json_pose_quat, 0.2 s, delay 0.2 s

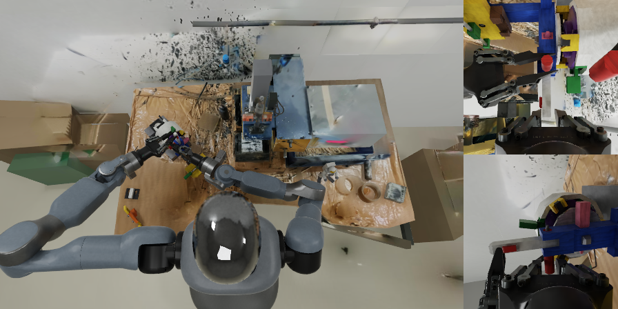R 446 264 202, 53 84 -12, -15 -5 -99, 22. L 465 240 271, 67 -70 -26, 73 69 1, 21. Camera -16 -15 1283, 36 1 -93, -1 -100 -1
{"right": {"position": [0.446, 0.264, 0.202], "rotation": [0.645, -0.708, 0.244, -0.150], "gripper": 0.022}, "left": {"position": [0.465, 0.240, 0.271], "rotation": [0.561, 0.317, 0.727, -0.236], "gripper": 0.021}}

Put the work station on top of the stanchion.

{"right": {"position": [0.442, 0.265, 0.203], "rotation": [0.647, -0.709, 0.241, -0.147], "gripper": 0.021}}
